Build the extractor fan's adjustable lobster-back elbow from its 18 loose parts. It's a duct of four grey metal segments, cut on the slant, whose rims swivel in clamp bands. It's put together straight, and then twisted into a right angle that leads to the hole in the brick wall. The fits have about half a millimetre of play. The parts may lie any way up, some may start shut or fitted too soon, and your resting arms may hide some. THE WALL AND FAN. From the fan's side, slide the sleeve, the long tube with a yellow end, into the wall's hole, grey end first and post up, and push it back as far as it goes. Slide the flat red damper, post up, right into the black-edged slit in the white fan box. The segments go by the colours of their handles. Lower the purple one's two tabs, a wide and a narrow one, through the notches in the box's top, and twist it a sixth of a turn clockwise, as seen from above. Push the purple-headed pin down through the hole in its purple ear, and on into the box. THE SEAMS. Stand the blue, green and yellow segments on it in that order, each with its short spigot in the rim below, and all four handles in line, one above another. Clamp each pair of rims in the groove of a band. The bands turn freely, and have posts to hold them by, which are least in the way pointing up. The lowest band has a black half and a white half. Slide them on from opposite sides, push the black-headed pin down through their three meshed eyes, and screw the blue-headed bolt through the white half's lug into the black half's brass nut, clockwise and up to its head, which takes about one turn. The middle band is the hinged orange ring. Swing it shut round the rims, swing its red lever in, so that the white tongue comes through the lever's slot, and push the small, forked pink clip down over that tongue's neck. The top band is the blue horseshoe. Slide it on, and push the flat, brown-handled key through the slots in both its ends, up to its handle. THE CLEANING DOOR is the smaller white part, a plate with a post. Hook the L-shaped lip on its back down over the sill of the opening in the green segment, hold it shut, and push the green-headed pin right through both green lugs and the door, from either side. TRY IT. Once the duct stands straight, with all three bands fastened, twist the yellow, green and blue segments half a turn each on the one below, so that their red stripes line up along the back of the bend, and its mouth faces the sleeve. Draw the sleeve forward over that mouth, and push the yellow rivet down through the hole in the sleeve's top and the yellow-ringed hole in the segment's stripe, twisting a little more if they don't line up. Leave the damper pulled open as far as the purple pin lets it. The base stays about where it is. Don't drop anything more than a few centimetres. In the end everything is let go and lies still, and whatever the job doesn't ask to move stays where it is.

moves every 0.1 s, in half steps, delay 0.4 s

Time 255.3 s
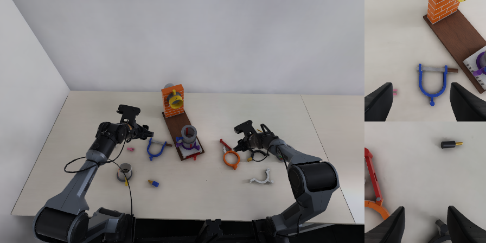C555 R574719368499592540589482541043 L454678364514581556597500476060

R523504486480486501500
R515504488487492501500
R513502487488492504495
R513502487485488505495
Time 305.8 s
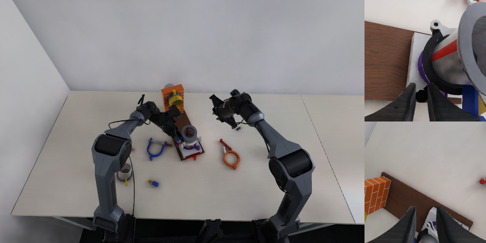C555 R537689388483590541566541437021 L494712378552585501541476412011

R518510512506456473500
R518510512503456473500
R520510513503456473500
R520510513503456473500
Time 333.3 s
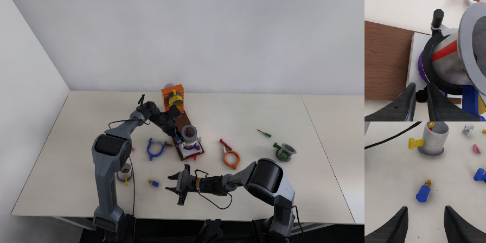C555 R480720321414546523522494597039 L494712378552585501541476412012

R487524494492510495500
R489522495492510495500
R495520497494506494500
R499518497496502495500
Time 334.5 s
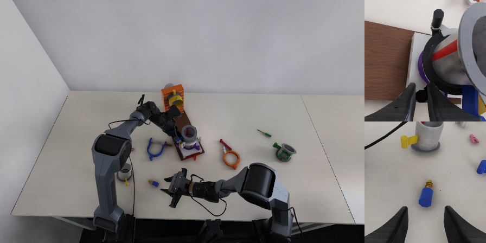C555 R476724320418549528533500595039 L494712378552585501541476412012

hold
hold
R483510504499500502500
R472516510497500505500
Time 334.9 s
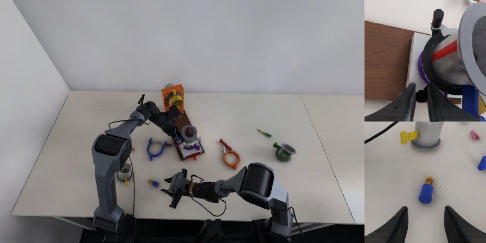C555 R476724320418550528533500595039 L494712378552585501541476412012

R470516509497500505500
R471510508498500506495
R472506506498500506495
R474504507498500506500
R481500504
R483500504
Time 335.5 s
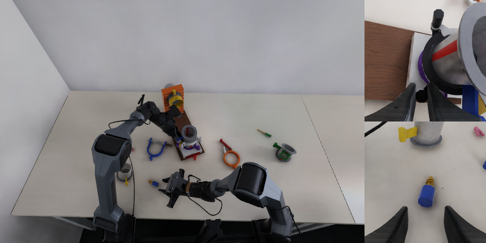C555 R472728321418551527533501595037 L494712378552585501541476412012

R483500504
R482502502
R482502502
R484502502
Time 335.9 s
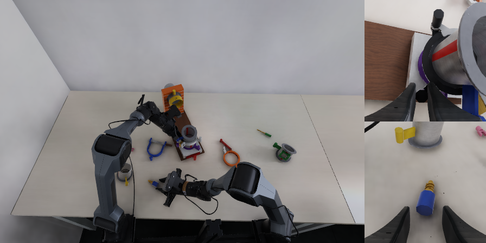C555 R469730323418550527533502594035 L494712378552585501541476412012

R492500502
R496498500
hold
hold
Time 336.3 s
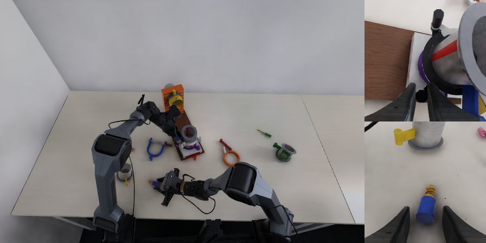C555 R467731323417549527533502595035 L494712378552585501541476412012

R498498499499500502475
R498498499499500502475
R498498499500500500487
R500498500500500500489
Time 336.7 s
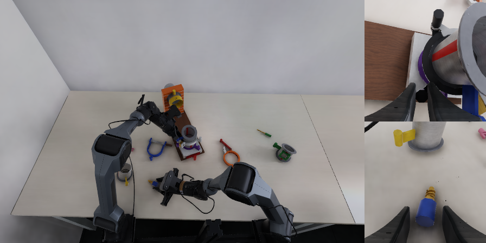C555 R466731323417549527533503595035 L494712378552585501541476412012

R500498500500500500489
R500500500500500500489
hold
hold
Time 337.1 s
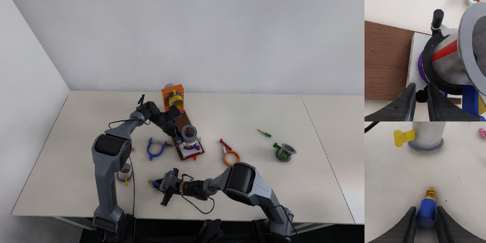C555 R466730323417549527533503594021 L494712378552585501541476412012

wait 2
R506470506507500500490
R510440514513500499490
R523434527526500493490
R535442535537498491490
R547462542545500486490
R552474548546502484490
R554476549545502482490
R554472549545502482490
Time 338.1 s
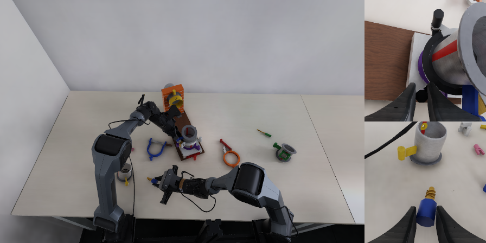C555 R467721325417547530530492595021 L494712378552585501541476412012

R553470546545502482490
R554472545546504480490
R557474544545504479490
R559474545544504476490
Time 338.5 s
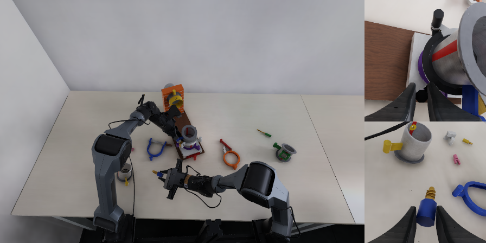C555 R474718331421546540526466590021 L494712378552585501541476412012

R560474544544504476490
R562474540542504475490
R563476539541506474490
R564476537539506473490
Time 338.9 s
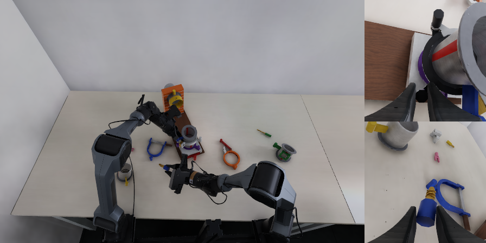C555 R482715337426544550519442579021 L494712378552585501541476412012

R567478536540506471490
R568480535538506470490
R569480533538506467490
R566482531535506468490
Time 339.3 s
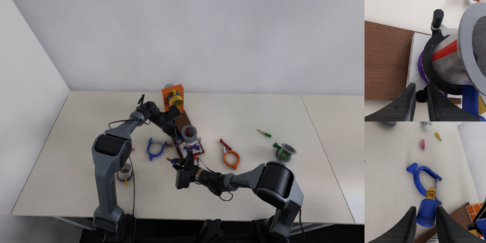C555 R491711343433543560506422562021 L494712378552585501541476412012

R551486524524506477490
R547488519519506481490
R544488517516506482490
R544488517516506482490
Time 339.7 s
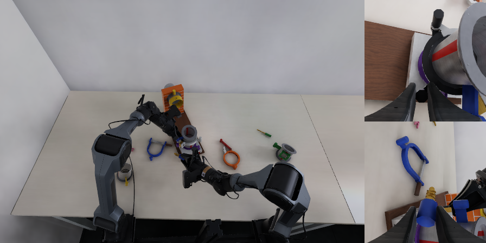C555 R499709347439541568493412548021 L494712378552585501541476412012

R540490516514506485490
R533494512512506489490
R526496515509506489490
R521496519509506489490
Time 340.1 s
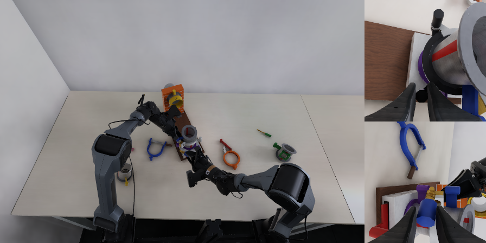C555 R504708349444541572484409539021 L494712378552585501541476412012

R516496523509506489490
R514496523511504490490
R510496521509504494490
R511498517505504496490
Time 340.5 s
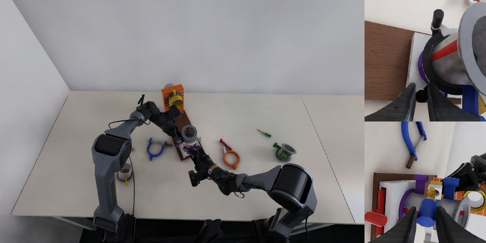C555 R507708350447541574477409534021 L494712378552585501541476412012

R508496513
R508496510
R508498510
R508498510
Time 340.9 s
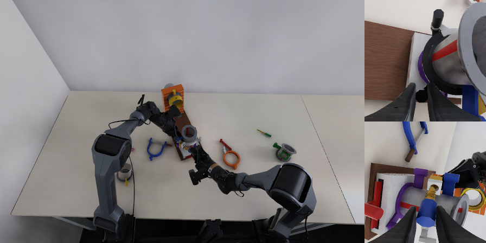C555 R508708352449541576473409531021 L494712378552585501541476412012

R507498507
R504498505
R502498504
hold
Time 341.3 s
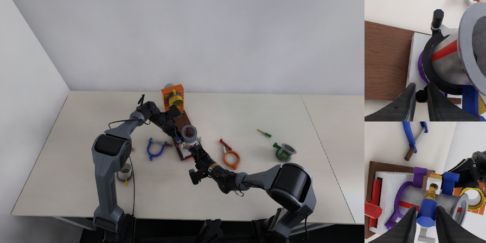C555 R508707353449540576473409530021 L494712378552585501541476412012

hold
hold
hold
R494502501497500505490
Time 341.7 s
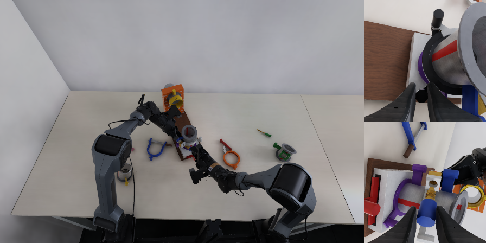C555 R508707353450540577474408530021 L494712378552585501541476412012

R490504505492498509490
R490504505491498511490
R486504503493498507490
R487506499495498504490
R487508499
R487508499
R489506498
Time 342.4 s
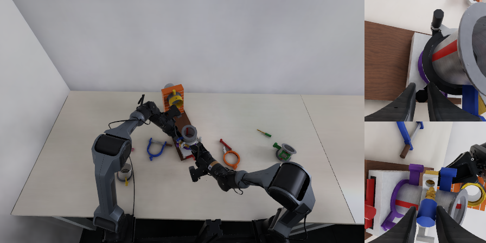C555 R508707355449539576478408533021 L494712378552585501541476412012

R500500500500500500490
hold
hold
hold
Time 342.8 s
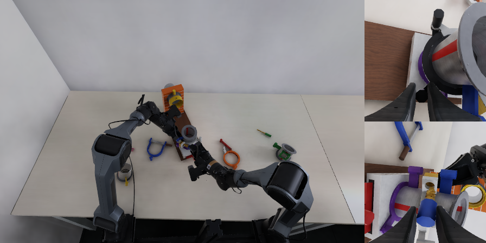C555 R507707356449539576479408533021 L493712378552585501541476412012

R500500496498498499490
R502500494497496501490
R500502493
R498504489
R498504489
R496504488
R496504488
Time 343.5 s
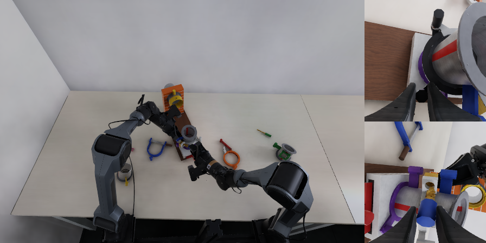C555 R507707356448539576479408533021 L493712378552585501541476412011

R498504489
R498504489
R498504489
R498504489
R500504493
R502502497
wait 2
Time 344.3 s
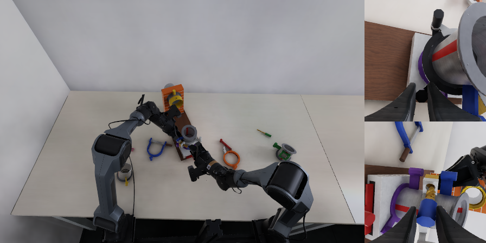C555 R506708355448540576478408533021 L493712378552585501541476412011

hold
hold
R499498502
R495498504501500498490
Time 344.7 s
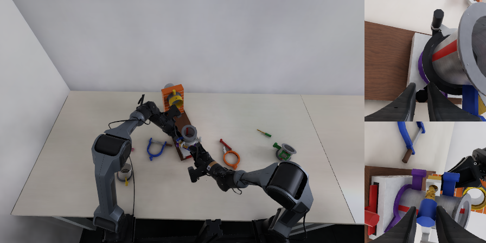C555 R507708354448540575478408534021 L493712378552585501541476412011

R495498504
R494498506
R493498507501502498490
R490498508
R490498508
R491500506
R494502506
R495504504
R495504504
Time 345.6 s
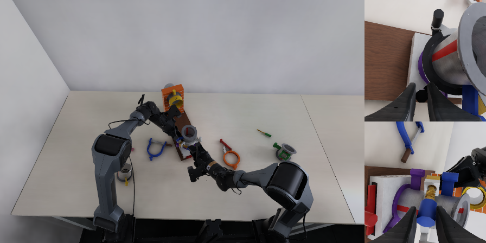C555 R506707355448540576479408534021 L493712378552585501541476412011

R495504504
R496502502
hold
hold
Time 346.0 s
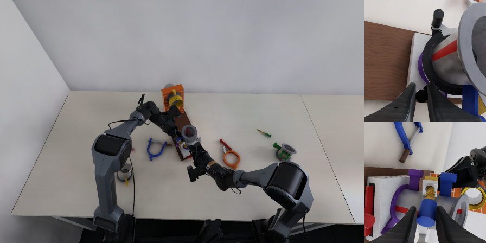C555 R506707355449540576478408533021 L493712378552585501541476412011

hold
hold
R499502502
hold
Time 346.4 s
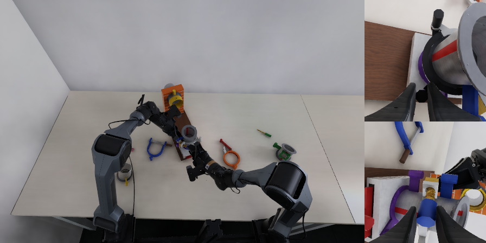C555 R505708356449540576478408533021 L493712378552585501541476412011

R497502501
R496500502
R495500504
R495500504
R494500506
R493502507
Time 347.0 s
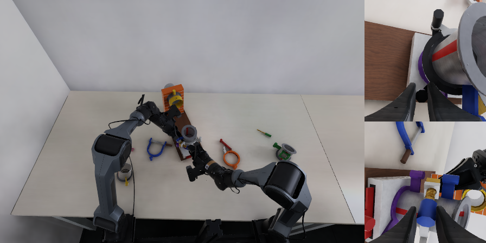C555 R505708356449540576478408534021 L493712378552585501541476412011

R500500500
hold
hold
hold
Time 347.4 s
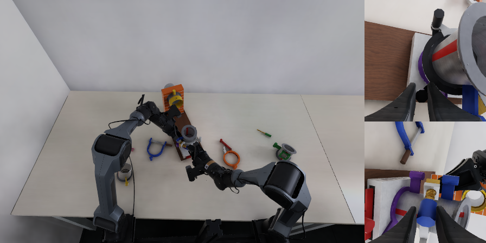C555 R505708356449540576478408534021 L493712378552585501541476412011

R502498501
hold
R502498501499502502490
R503496499
R502498501
R501498503
R498498503
R498498503
R495498504
R493498507
R492500509
R489500510
R500500500
hold
R500500500
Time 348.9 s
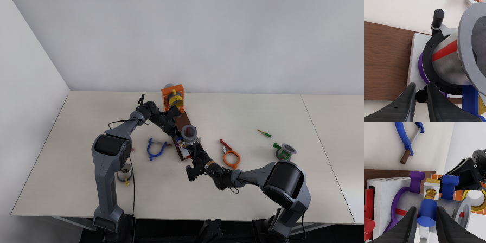C555 R505708356449540576479409534021 L493712378552585501541476412011

R501498498
R502498497
R505498496
R505496496
R505496496
R507496497
R507496497
R507496497
R506494499
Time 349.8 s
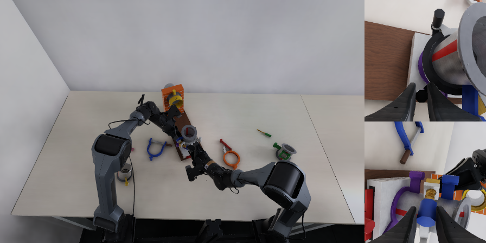C555 R505708356449540576479408534020 L493712378552585501541476412011

R506494499
R504494498
R503496499
hold
R502498501
R499498502
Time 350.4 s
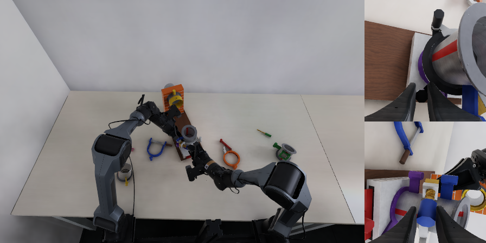C555 R505708356449540576479408534020 L493712378552585501542476412011

R498498503
R495500504
R494500506
R493500507
R490500508
R490500508
R490500508
R490500508
R490500508
R500500500
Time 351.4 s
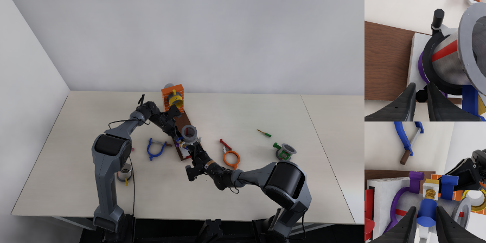C555 R505708356449541576479409535020 L493712378552585501541476412011

hold
R500500500
hold
R502500501
R503500499
hold
R503500502
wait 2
R502500504
R502500504
R502502504
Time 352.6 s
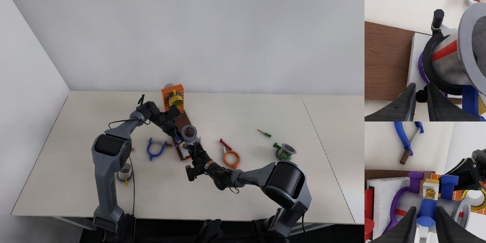C555 R505708356449541576479409535020 L493712378552585501541476412011

R501502503
R498502503
R495504504
R494504506
